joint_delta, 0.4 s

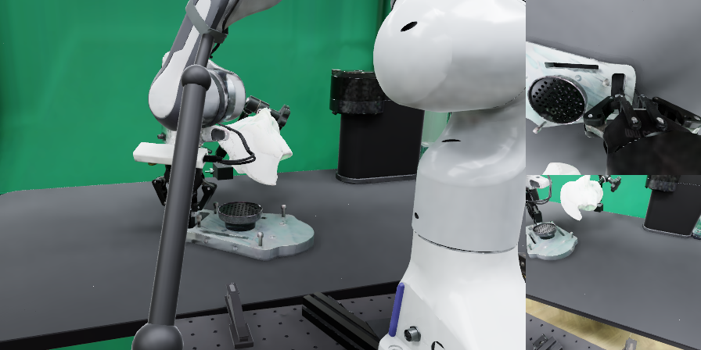R joints 16 34 11 -121 -11 155 63, 507 274 18, 1 2 -100, 47 88 2, 22. Camera -428 332 380, 94 -22 -27, -23 -97 2

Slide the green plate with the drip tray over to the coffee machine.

R420396515323479561372478
